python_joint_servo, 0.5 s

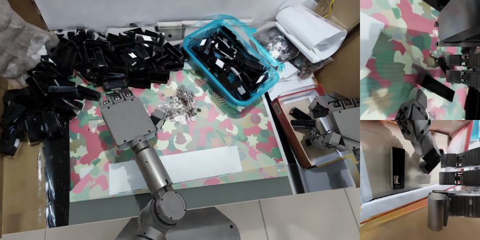R joints -116 99 -95 122 45 -5 113, 458 -417 63, 26 3 -97, -87 44 -22, 27, tips -59 -72 132, -64 -105 128, -39 -120 126, -6 -90 64. L joints -97 -121 -79 42 -45 57 -113, 517 134 28, 5 -11 -99, 68 73 -5, 52, tips -58 80 130, -66 138 126, -43 164 129, -11 105 34. Camera 276 105 655, 34 -17 -92, -12 -98 13
right.servo_j([-2.033, 1.724, -1.650, 2.123, 0.783, -0.081, 1.975])
right.gripper.move(0.027)
right.move_thumb(-0.059, -0.072, 0.132)
right.move_index(-0.064, -0.105, 0.128)
right.move_middle(-0.039, -0.120, 0.126)
right.move_ring(-0.006, -0.090, 0.064)
left.servo_j([-1.693, -2.108, -1.371, 0.738, -0.788, 1.000, -1.969])
left.gripper.move(0.052)
left.move_thumb(-0.058, 0.080, 0.130)
left.move_index(-0.066, 0.138, 0.126)
left.move_middle(-0.043, 0.164, 0.129)
left.move_ring(-0.011, 0.105, 0.034)

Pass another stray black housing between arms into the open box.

right.servo_j([-2.025, 1.761, -1.628, 2.151, 0.760, -0.134, 1.978])
right.gripper.move(0.036)
right.move_thumb(-0.059, -0.069, 0.134)
right.move_index(-0.066, -0.108, 0.131)
right.move_middle(-0.042, -0.125, 0.130)
left.servo_j([-1.773, -2.078, -1.340, 0.595, -0.835, 1.072, -2.024])
left.gripper.move(0.016)
left.move_thumb(-0.057, 0.094, 0.116)
left.move_index(-0.058, 0.120, 0.117)
left.move_middle(-0.030, 0.130, 0.118)
left.move_ring(-0.011, 0.105, 0.033)
